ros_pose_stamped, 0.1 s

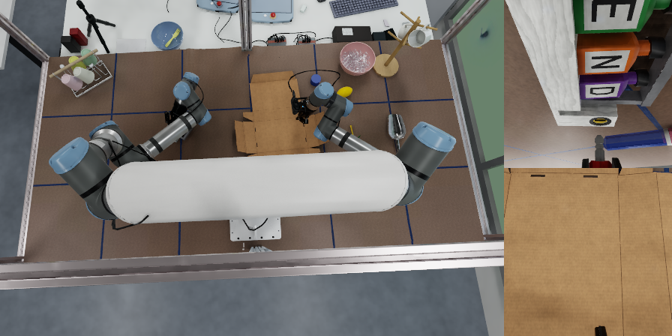R 491 -259 80, -2 26 -97, 100 6 0, 0. L 445 423 97, -65 46 -60, -57 -82 -2, 25. Camera -148 13 1628, 24 0 -97, -5 -100 -1
right_pose: {position: {x: 0.4909, y: -0.2594, z: 0.0798}, orientation: {x: -0.679, y: -0.723, z: -0.088, w: 0.095}}
right_gripper: {position: 0.0000}
left_pose: {position: {x: 0.4451, y: 0.4230, z: 0.0966}, orientation: {x: -0.855, y: 0.261, z: 0.425, w: 0.141}}
left_gripper: {position: 0.0252}

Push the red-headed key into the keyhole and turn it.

right_pose: {position: {x: 0.4907, y: -0.2593, z: 0.0797}, orientation: {x: -0.679, y: -0.722, z: -0.088, w: 0.095}}
left_pose: {position: {x: 0.4465, y: 0.4202, z: 0.0903}, orientation: {x: -0.853, y: 0.262, z: 0.429, w: 0.143}}
left_gripper: {position: 0.0001}
